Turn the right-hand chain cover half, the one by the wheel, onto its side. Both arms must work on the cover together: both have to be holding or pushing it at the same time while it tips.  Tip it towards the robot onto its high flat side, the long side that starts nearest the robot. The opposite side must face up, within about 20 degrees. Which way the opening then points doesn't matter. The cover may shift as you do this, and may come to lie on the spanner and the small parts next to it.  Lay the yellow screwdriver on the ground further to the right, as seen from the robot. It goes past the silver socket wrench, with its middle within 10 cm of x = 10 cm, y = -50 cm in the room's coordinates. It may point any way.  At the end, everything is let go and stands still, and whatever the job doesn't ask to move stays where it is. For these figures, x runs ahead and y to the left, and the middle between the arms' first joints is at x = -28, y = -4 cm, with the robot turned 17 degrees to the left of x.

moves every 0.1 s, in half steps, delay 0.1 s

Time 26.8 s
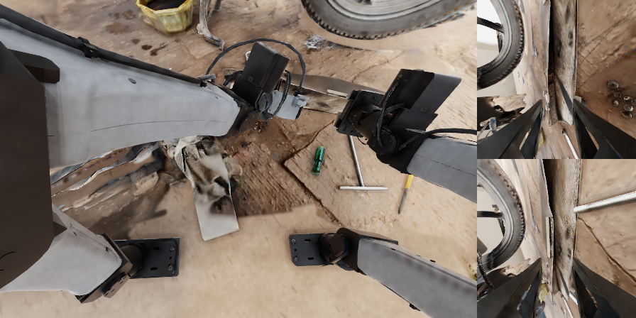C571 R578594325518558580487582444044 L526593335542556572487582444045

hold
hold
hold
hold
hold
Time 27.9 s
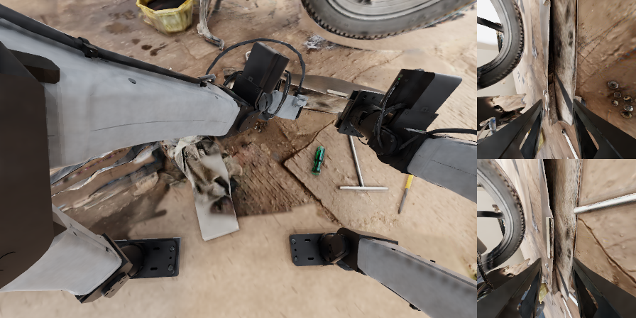C571 R578594325518558580488582444044 L526593335542556572487582444045

done
